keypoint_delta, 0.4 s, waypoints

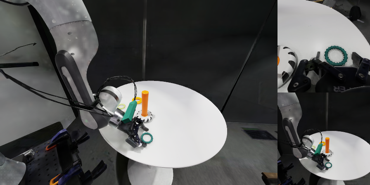R 40 448 316, 80 58 -15, -18 0 -98, 88. Camera 454, 0 49 87, 100 1 0

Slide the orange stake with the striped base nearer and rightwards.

R502501501493499460508499539
